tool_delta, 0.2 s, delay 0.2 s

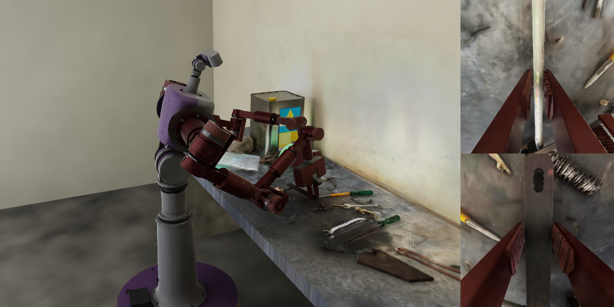R 371 811 1678, 20 98 -5, -74 12 -67, 29. L 373 819 1837, 14 98 -17, 61 -22 -76, 11. Base. Head 1 64. Camera 852, 0 34 94, 100 0 0

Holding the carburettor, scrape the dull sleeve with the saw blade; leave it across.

R497503499500500498488 L500500500500500500493 E500500
